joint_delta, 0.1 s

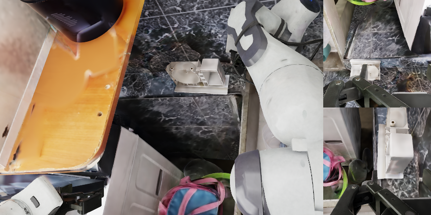R joints 0 44 9 -80 44 123 71, 735 16 360, 4 68 -74, 100 -1 4, 71. L joints 2 -89 10 -167 9 105 3, 241 274 589, 46 1 -89, 1 100 2, 88. Camera 165 -197 1218, 39 41 -83, 17 -91 -37

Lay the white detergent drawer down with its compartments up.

R507535504547509497529499 L500500500500500500500501
